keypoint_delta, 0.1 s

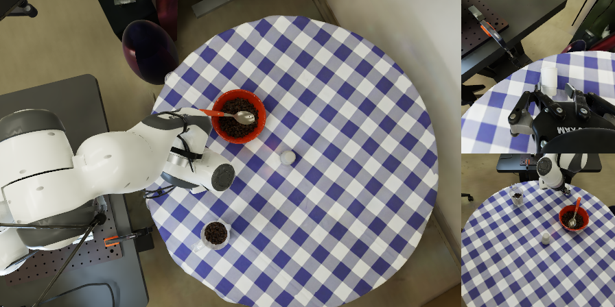R -171 1304 99, -47 84 27, 50 0 87, 64. Camera 1332, 0 100 6, 100 0 0

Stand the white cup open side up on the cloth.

R464475509552527477547527469
